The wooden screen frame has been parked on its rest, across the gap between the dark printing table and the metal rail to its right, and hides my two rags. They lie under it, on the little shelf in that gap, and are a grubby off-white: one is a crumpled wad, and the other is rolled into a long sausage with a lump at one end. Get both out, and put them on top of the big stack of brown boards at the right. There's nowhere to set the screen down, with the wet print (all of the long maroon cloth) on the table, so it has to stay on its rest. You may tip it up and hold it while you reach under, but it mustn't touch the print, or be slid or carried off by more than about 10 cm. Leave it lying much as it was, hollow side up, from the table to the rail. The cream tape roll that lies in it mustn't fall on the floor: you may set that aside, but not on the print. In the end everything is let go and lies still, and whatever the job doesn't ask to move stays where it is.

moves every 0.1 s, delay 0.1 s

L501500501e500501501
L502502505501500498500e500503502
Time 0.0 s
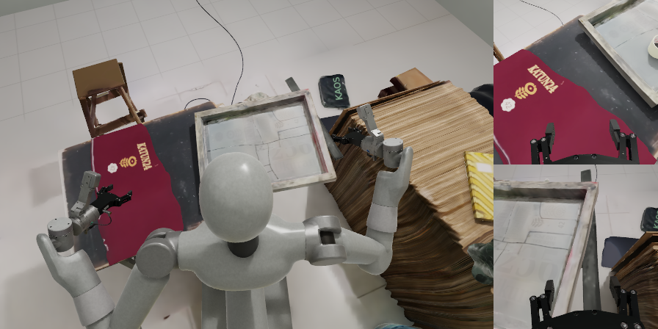C561 R597746425464560572590501544071e609748311 L389745362526557578595500468071e407740249

L505504510502499496500e500506505
L508506515503499495500e500510508
L511507520503499493500e500513511
L515508525504500491500e499515515
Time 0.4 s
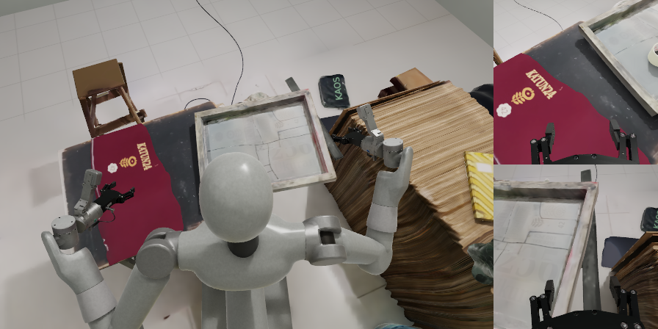C561 R597746425464560572590501544071e609748311 L392746368529552581595495470071e407743252

L519509529504500490500e500517517
L523510532503500489500e500518520
L528510535503500488500e500519523
L534510538503501488500e501520526
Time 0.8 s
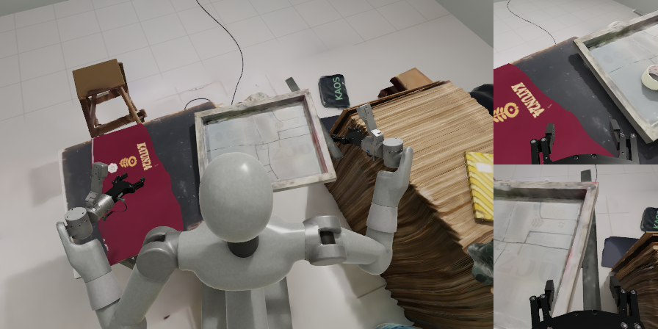C561 R597746425464560572590501544071e609748311 L399750380534544583594484470071e407749259

L540510539502502488500e501520529
L546509540500503488500e501519532
L552509540499504489500e501518535
L558508538499506490500e501517537
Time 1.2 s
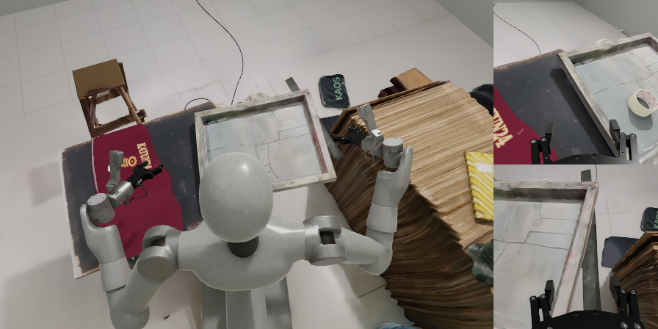C561 R597746425464560572590501544071e609748311 L417754398543536583589468467071e407757272

L564507535498507491500e501514538
L568506531496508494500e501512540
L572506526496509496500e502510542
L574506521496510499500e502507542
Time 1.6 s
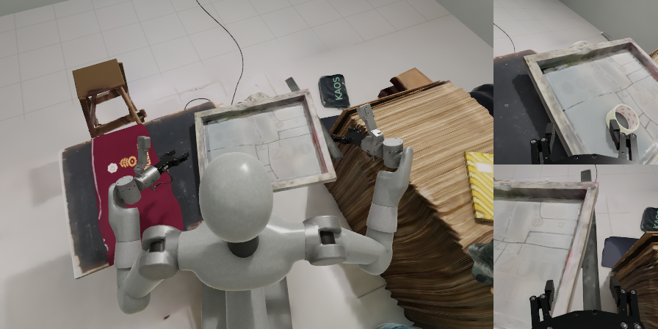C561 R597746425464560572590501544071e609748311 L443758412554535576582458461071e407762288

L574508514495511501500e501504542
L572507508495511504500e501501542
L569510502496511506500e502498541
L565511497497512508500e502496540
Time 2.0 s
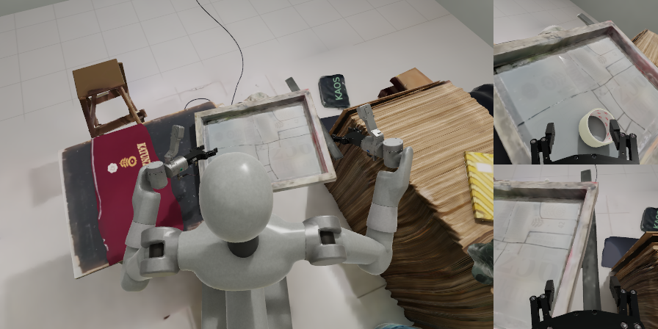C561 R597746425464560572590501544071e609748311 L471762416562544565578459453071e407763304

L558514493496511511500e502493539
L550515490497510513500e501491537
L543517488499510513500e501490534
L535519487500509514500e501489530
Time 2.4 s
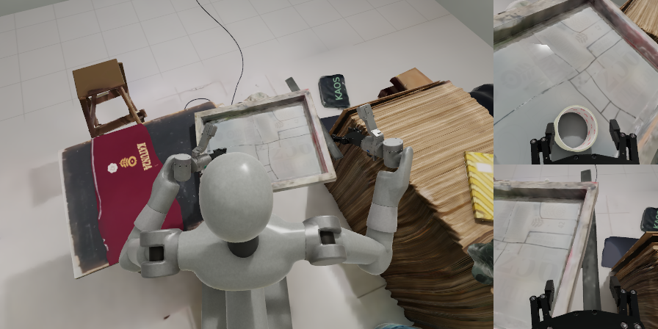C561 R597746425464560572590501544071e609748311 L491769413562557554577470444071e407760319

L527519487500508515500e502488529
L521518488500508514500e502488526
L515517490501506513500e501488523
L510516492501505512500e501489519
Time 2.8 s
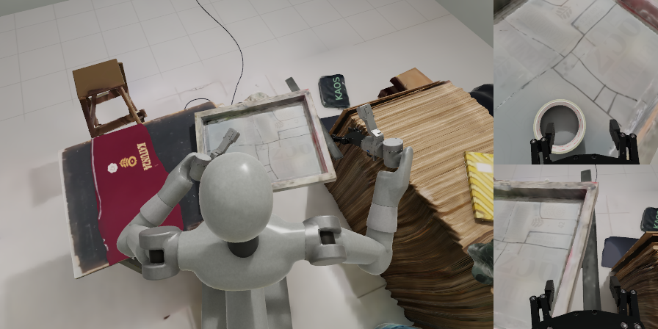C561 R597746425464560572590501544071e609748311 L500777409554569548576485437071e407755329

L507513493501505511500e501490516
L504510495501504509500e501492513
L503508496501503506500e500494508
L501505498501501503500e500497504
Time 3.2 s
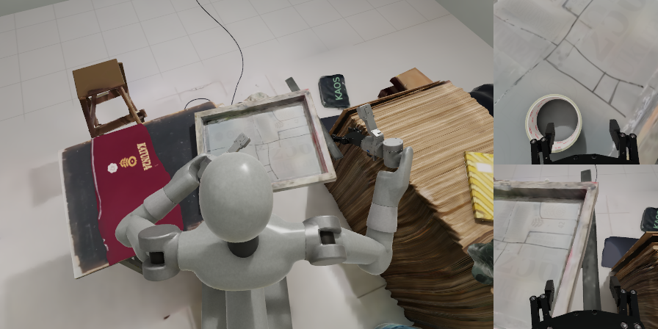C561 R597746425464560572590501544071e609748311 L501782407547575546574495433071e407752334

L500502499e500499501
hold
hold
hold
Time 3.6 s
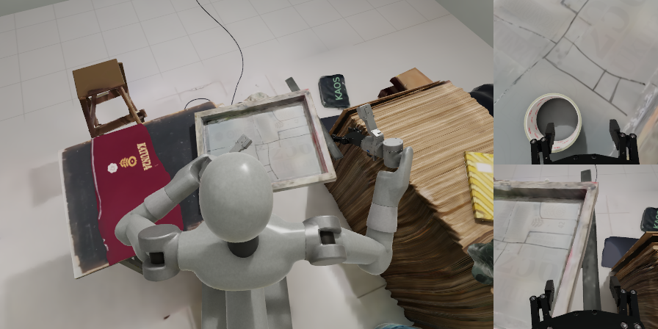C561 R597746425464560572590501544071e609748311 L501782407546575547574496433071e407752335

hold
L502506501500500500465
L504512503500500500465
L504515503500500501475e495489509
L504514503500500500493e494487511
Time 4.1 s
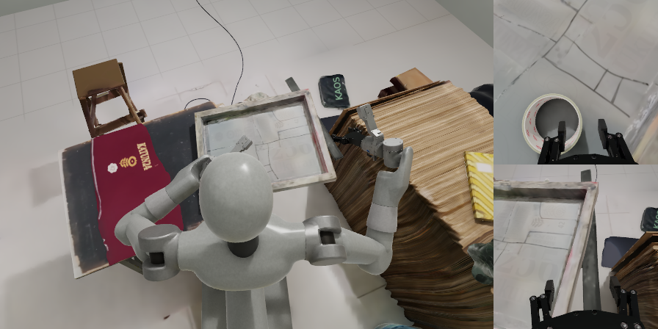C561 R597746425464560572590501544071e609748311 L503786407547575546574496433037e406751335

L501514505
L502515504
L503515503
L503509501e499493507
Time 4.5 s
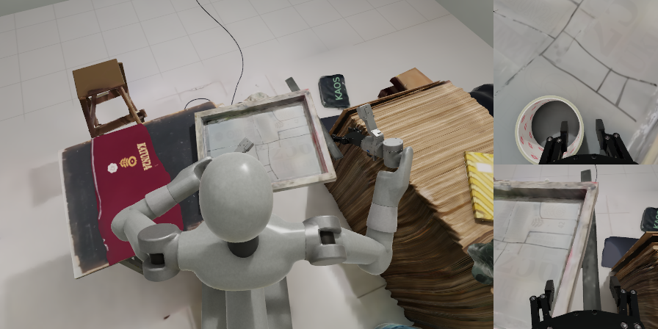C561 R597746425464560572590501544071e609748311 L503791409546575547574497433036e405748338

L503507501e499492508
L501507504
L501506502500501501464
L502502500499501500464
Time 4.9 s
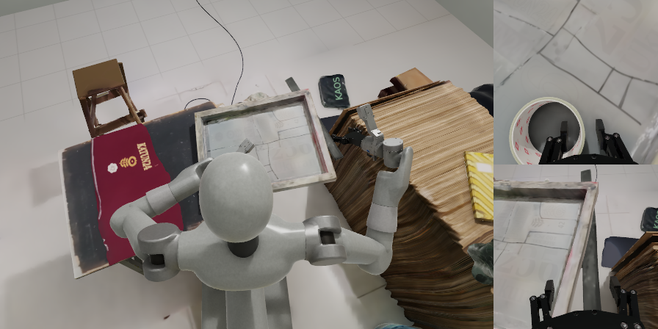C561 R597746425464560572590501544071e609748311 L504794410546575547574497433030e405747339

L501499501500500500476
L501500500500500500494
L501500499500500500494
L501500500500500500494
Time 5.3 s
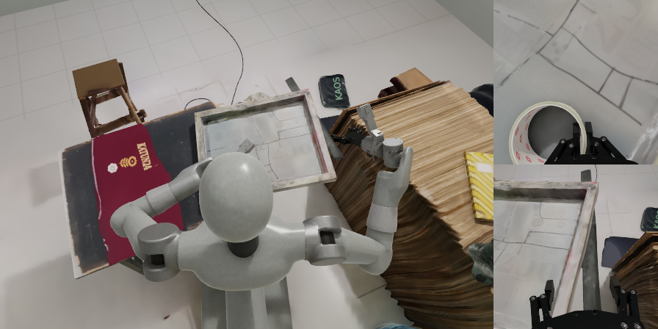C561 R597746425464560572590501544071e609748311 L504794410546575547574497432007e405746340

L500492499
L499484498
L491470501
L482460504e482478505
L486472506e486481505
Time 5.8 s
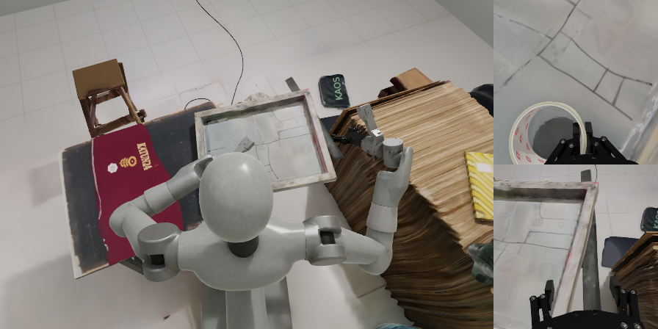C561 R597746425464560572590501544071e609748311 L503786408547576545573495432007e404745340

L493489505
hold
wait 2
L494500503
L488500504500499501494
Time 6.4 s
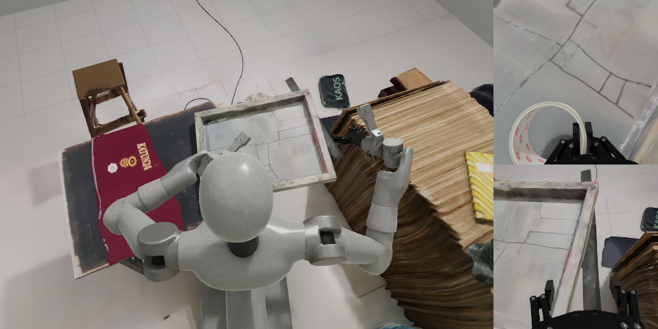C561 R597746425464560572590501544071e609748311 L500781410546575546574496432007e401741341

L485500506
L485499506499498501494e489485501
L485498507e489483502
L489498506
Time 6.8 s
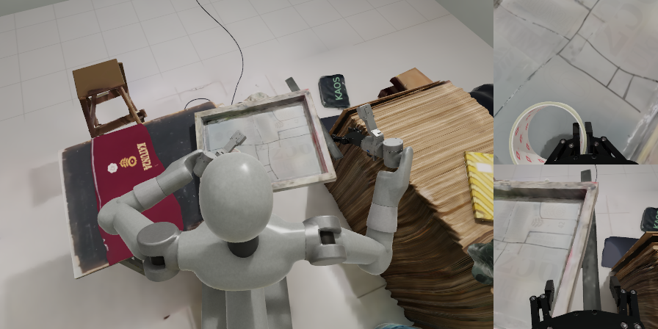C561 R597746425464560572590501544071e609748311 L494781411545576546575496434007e397737340

L490499505
L488500505500499501494
L484500507500498501494
L485499506499498501494e491487500
